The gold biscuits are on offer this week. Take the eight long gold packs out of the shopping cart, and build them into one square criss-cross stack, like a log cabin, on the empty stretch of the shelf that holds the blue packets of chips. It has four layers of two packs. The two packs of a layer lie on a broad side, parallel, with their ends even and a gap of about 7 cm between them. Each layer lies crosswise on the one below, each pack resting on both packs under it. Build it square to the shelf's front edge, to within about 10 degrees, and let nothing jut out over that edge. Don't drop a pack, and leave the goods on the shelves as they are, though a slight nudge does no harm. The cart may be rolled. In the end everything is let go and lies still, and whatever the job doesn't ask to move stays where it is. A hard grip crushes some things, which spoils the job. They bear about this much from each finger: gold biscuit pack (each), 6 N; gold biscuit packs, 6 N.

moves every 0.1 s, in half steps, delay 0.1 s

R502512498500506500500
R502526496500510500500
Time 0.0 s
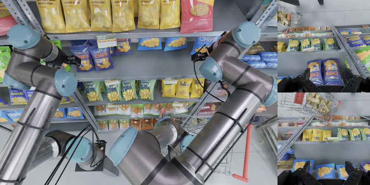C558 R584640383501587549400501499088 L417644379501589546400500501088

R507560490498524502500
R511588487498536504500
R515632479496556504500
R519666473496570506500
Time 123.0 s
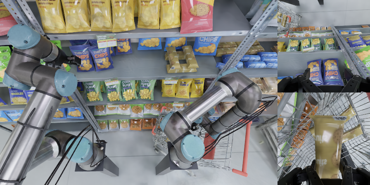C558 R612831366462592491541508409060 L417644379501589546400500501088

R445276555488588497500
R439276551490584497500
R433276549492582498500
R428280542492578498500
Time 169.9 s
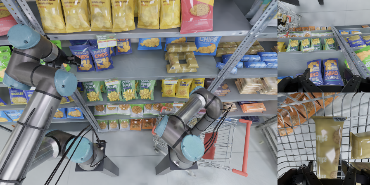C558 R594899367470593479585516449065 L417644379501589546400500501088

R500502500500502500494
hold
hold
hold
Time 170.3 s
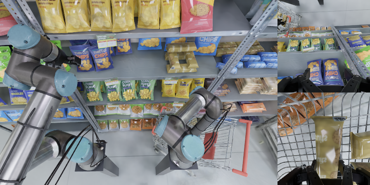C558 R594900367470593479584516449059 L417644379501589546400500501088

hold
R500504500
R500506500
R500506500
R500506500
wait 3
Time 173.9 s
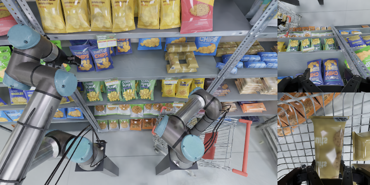C558 R594902367470593479584516449059 L417644379501589546400500501088

R504494504
R504496504
R504496504
R504496504
R504496504
R504498502
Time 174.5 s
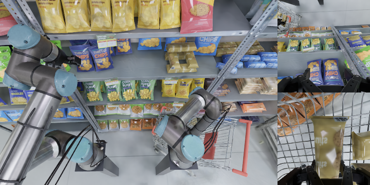C558 R594901367470593479584516449059 L417644379501589546400500501088

hold
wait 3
R500494498
R502488498
R504470498
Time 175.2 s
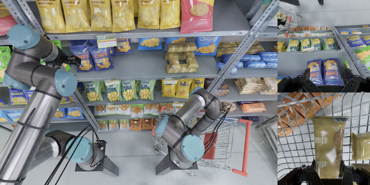C558 R594901367470593479584516449059 L417644379501589546400500501088

R506456496500498500500
R506426494502490500500
R506402492502484498500
R503368488504470498500
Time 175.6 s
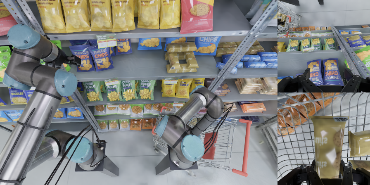C558 R595894367470593479585516450059 L417644379501589546400500501088

R499344484506460496500
R493318484508444496500
R487300483508430494500
R481288487508420494500
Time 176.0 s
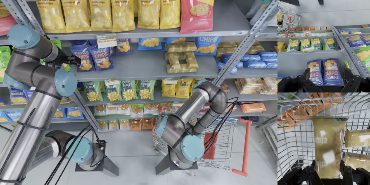C558 R595875365476594476593516467059 L417644379501589546400500501088

R478278491508412492500
R474274499508408492500
R474272503508406490500
R472272507508404490500
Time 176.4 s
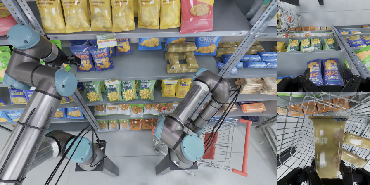C558 R593848365488596473599513504059 L417644379501589546400500501088

R472272509509402488500
R469274510509402488500
R467274512509402488500
R461276514507402490500
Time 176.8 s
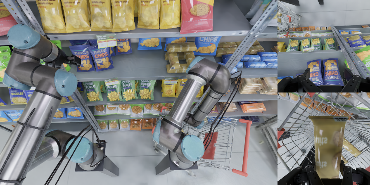C558 R590824366501597475592509538059 L417644379501589546400500501088

R457278516507402490500
R447282517504402492500
R441284521504402492500
R433288523502400492500
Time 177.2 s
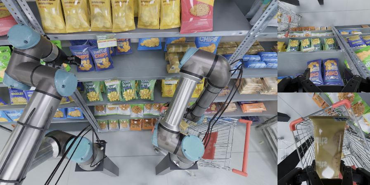C558 R585794369516597482565503576059 L417644379501589546400500501088

R429290524502400492500
R425292524502398492500
R423292526502396492500
R421292526502396494500
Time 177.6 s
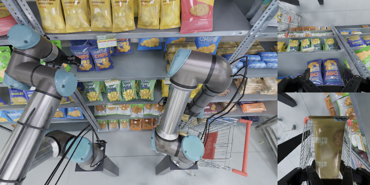C558 R576768372525597492529501596059 L417644379501589546400500501088

R419292526500396494500
R418294528500396494500
R418296534502396494500
R416306546502396494500
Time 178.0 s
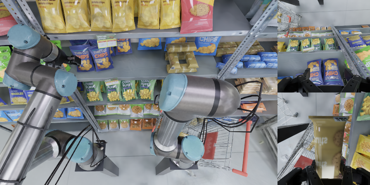C558 R567744376528596504485500599059 L417644379501589546400500501088

R413314558502396494500
R410330580502396496500
R407344595502394496500
R404362617502394498500
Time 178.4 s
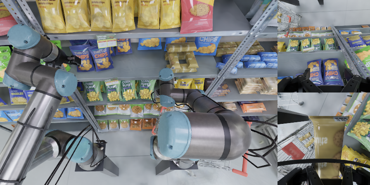C558 R557722384525595517445500583059 L417644379501589546400500501088

R401376633500392498500
R405398643500394498500
R408420650500396498500
R420450650500402500500
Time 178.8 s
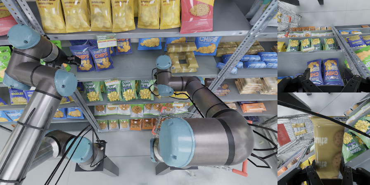C558 R545708400516595526414500551059 L417644379501589546400500501088

R428476649500406500500
R445506637500418500500
R458528626500430500500
R471542605500444500500
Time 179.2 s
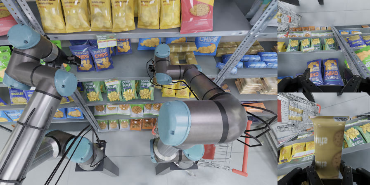C558 R537705417505595530401500516059 L417644379501589546400500501088

R480548587500458500500
R487544563500470500500
R492536544500482500500
R497526528500490500500
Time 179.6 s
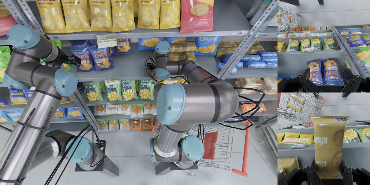C558 R535710427500595531400500499059 L417644379501589546400500501088

R497518518
R499512510
R500508506
R500504504
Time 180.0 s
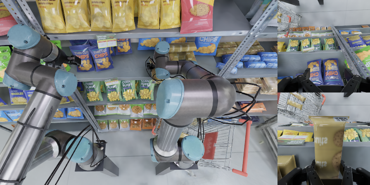C558 R535712429499595531400500497059 L417644379501589546400500501088

R500504504
hold
hold
hold
hold
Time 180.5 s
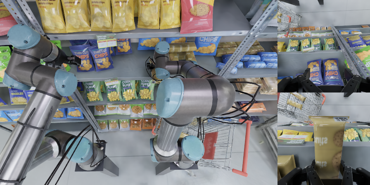C558 R535713429499595531400500497059 L417644379501589546400500501088

hold
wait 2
R500500498500500500513
R500500498500500500513
R500498500506500500513
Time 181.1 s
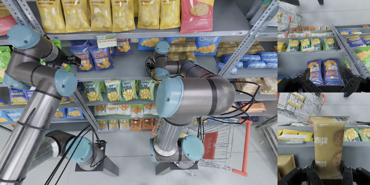C558 R535713429499595531400500497059 L417644379501589546400500501088

R500496500514500501513
R500492500530500502508
R500488502546500502500
R500484502560500501500
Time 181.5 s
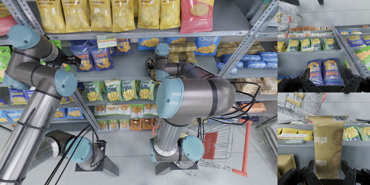C558 R535712430499592538400500497072 L417644379501589546400500501088

R500482504570500502500
R500478502576500502500
R500476502578500502500
R500478498576500502500
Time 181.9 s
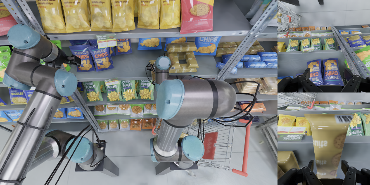C558 R535710431498577563400500497072 L417644379501589546400500501088

R500478498574500502500
R500482496560500503500
R500484496550500503500
R500490494532500502500
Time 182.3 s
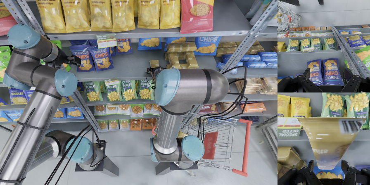C558 R535708431497556583400500497072 L417644379501589546400500501088

R500494496520500501500
R500498496510500501500
hold
hold
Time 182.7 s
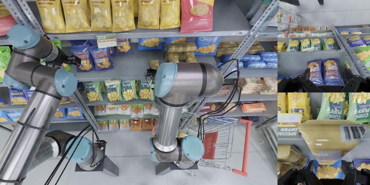C558 R535707431497549587400500497072 L417644379501589546400500501088

hold
hold
hold
hold
